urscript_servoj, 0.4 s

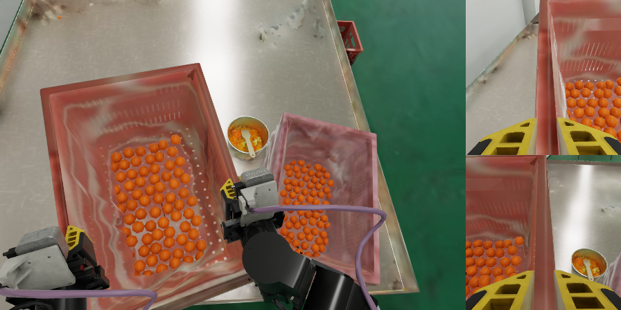R joints 59 98 127 -51 41 15, 312 141 482, 92 26 -28, 27 -96 0, 14. L joints 67 79 112 -59 47 21, 231 406 486, 91 28 -29, 29 -96 -2, 14. Camera 147 199 941, 43 -11 -89, -4 -99 10
servoj([1.0263, 1.7097, 2.2143, -0.8822, 0.7156, 0.2591]) # right
rq_move(217) # right
servoj([1.1672, 1.3732, 1.9558, -1.0294, 0.8248, 0.3592]) # left
rq_move(217) # left

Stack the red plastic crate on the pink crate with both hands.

servoj([1.0256, 1.6612, 2.4375, -1.2231, 0.8317, 0.3246]) # right
rq_move(255) # right
servoj([1.1289, 1.4584, 2.3442, -1.4160, 0.9262, 0.3777]) # left
rq_move(255) # left
